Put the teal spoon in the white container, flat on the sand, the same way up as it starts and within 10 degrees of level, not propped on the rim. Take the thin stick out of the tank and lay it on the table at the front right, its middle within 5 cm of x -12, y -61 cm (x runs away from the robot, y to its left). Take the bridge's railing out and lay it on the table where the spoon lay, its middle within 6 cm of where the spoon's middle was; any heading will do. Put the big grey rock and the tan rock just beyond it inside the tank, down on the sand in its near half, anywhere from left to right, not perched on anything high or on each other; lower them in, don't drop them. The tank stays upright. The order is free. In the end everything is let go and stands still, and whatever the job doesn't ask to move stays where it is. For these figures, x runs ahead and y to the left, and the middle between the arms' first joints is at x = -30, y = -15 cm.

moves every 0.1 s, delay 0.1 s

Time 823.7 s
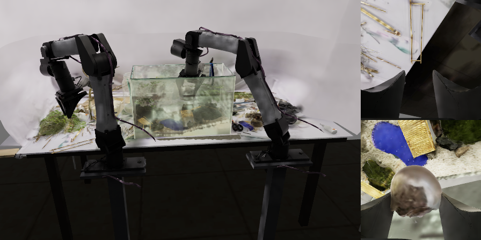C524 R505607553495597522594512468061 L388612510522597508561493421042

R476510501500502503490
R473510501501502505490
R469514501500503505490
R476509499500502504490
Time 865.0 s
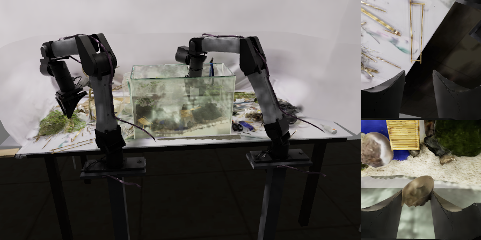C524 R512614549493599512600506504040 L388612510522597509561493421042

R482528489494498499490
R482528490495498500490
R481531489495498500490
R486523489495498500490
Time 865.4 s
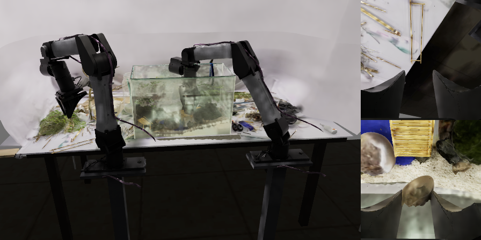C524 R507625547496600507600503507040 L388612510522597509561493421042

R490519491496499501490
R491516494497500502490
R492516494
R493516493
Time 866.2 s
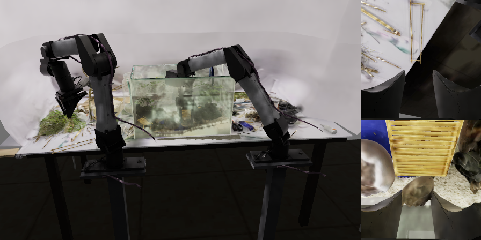C524 R505636545498600504600502508040 L388612510522597509561493421042

R496509496
R496510496
R497509497
R499507498
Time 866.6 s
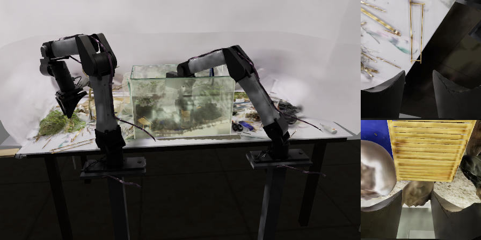C524 R503638544496600503600504508040 L388612510522597509561493421042

R500505500
R500505501
R500504501
R500504501
R500504501
R500504501
R500504501
R500504501
R501504501
R501504501
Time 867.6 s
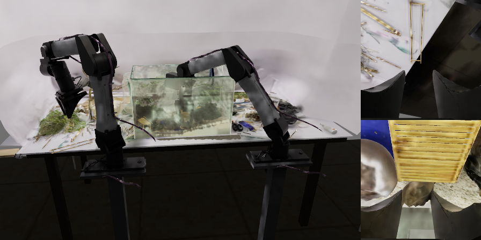C524 R503639543496600502600504508040 L388612510522597509561493421042

R501503501
R501502501
R501502501
R501502501
R501502501
R501502501
R502502501
R502502501
R502501501
R502501502
R502501502
R502501502
R502501502
R502501502
R502500502501499499514
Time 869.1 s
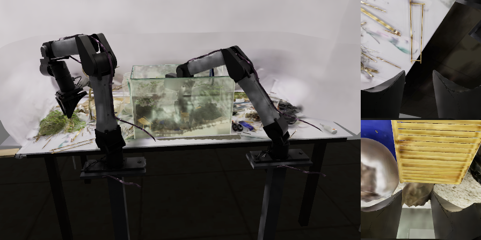C524 R503640543496600501600504508040 L388612510522597509561493421042

R502500502501499499513
R502500502501499499512
R500497501
R500498500
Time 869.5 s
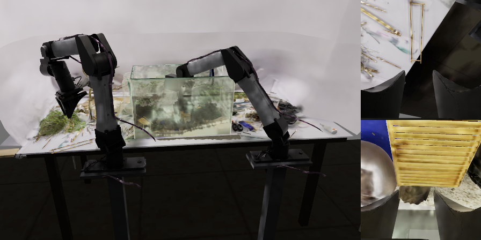C524 R503640543497600502600503508051 L388612510522597509561493421042

R500497500
R500490500
R499482500
R501468502
R500455505503500503500
R500440511507500507500
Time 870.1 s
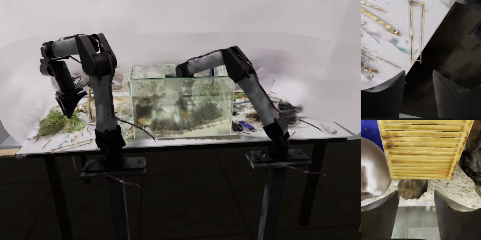C524 R505638542501600501600499508052 L388612510522597509561493421042

R503428514510500510500
R508413517514500513500
R503423514514499514500
R506418514515499515500
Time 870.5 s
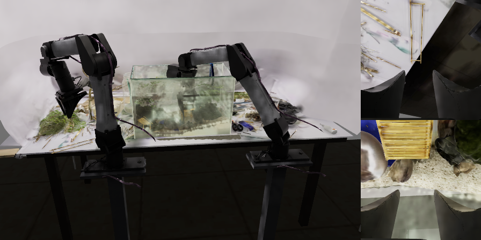C524 R509626546501600506600498506052 L388612510522597509561493421042

R514418510516498513500
R520411511518499514500
R514425509515498513500
R517422507517498514500
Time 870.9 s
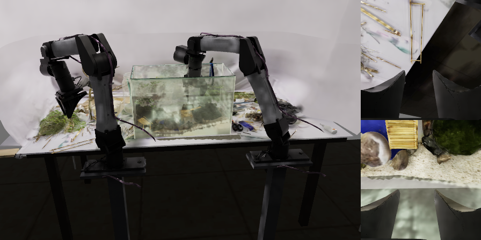C524 R514608550495598518600504505052 L388612510522597509561493421042

R522422504517498513500
R529414501519499513500
R521426500516499513500
R523424499518499513500
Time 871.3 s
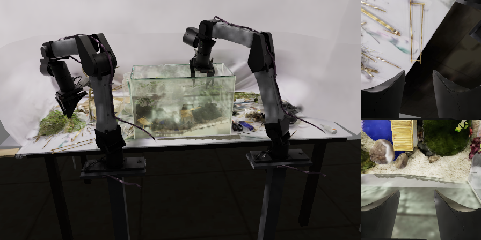C524 R520592553488594532599511505052 L388612510522597509561493421042

R516445496512498510500
R511459495509498508500
R507469494506497507500
R505473493505497506500
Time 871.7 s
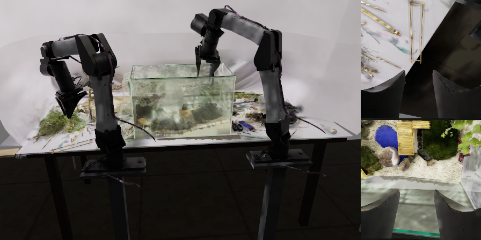C524 R523582554484590540599515505052 L388612510522597509561493421042

R505473492505497506500
R505473492505498506500
R504473492505498506500
R504473492504497507500
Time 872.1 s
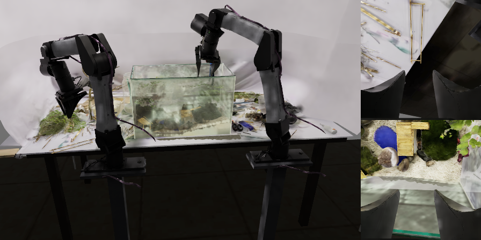C524 R524582554485590541599514506052 L388612510522597509561493421042

R504473492504497507500
R503473491504497507500
R503473491504497507500
R503473491504497507500
R503473491504497507500
R503473491504497507500
R503473491504497507500
R503476492504498507500
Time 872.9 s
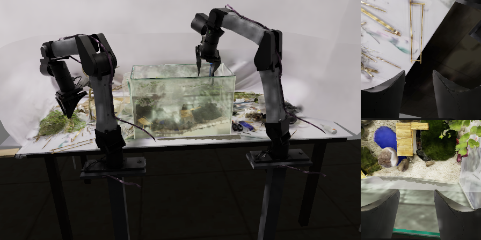C524 R524581554484590541599515506052 L388612510522597509561493421042

R501482494502498505500
R500492496500499503500
R498500498
R498503498
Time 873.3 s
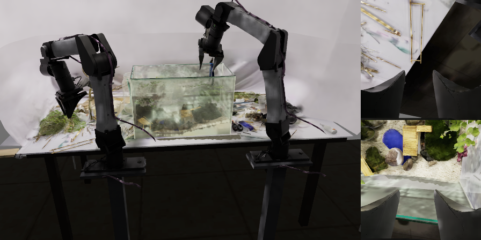C524 R525574553479587545598520508052 L388612510522597509561493421042

R498503498
R498503499
R498503499
R498503499
R498503499
R498503499
R498503499
R498503499
R498503499
R499503499
R499503499
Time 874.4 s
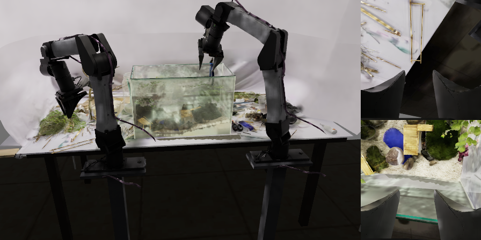C524 R525574552478587544598520508052 L388612510522597509561493421042

R499503500
R500503500
R500503500
R500503500
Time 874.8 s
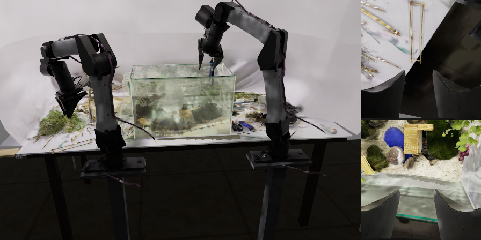C524 R525574552478587544598520508052 L388612510522597509561493421042

done
